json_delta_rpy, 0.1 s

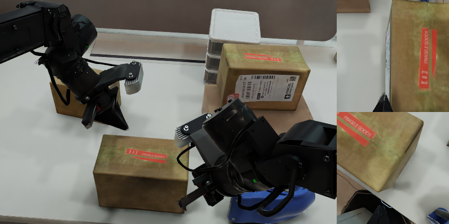R 231 -44 131, 42 37 -83, 62 -79 -4, 0. L 354 107 137, -10 -59 -80, -99 1 12, 0. Camera -117 10 623, 73 1 -69, 5 -100 3

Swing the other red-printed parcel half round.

{"right": {"position": {"x": 0.1, "y": 0.6, "z": 0.2}}, "left": {"position": {"x": 0.4, "y": -0.2, "z": 0.3}}}
